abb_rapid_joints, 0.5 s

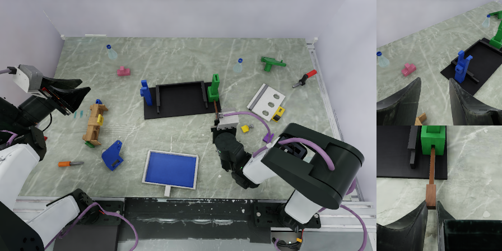R joints 50 109 20 67 41 11, 308 -108 35, 96 11 -26, 12 -99 5, 12. L joints 28 68 29 38 66 1, 331 306 230, 80 -61 -1, -61 -80 1, 36. Camera 1 -1 720, 39 1 -92, 1 -100 0
T_ROB_R: MoveAbsJ [50.3,108.6,20.0,67.0,41.4,11.0], vmax, fine, tool0;
T_ROB_R: g_MoveTo 11.5;
T_ROB_L: MoveAbsJ [28.1,67.8,28.7,37.7,65.6,0.8], vmax, fine, tool0;
T_ROB_L: g_MoveTo 36.4;

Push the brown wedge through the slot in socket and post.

T_ROB_R: MoveAbsJ [49.7,109.3,20.6,66.4,40.7,11.2], vmax, fine, tool0;
T_ROB_R: g_MoveTo 0.0;
T_ROB_L: g_MoveTo 36.0;
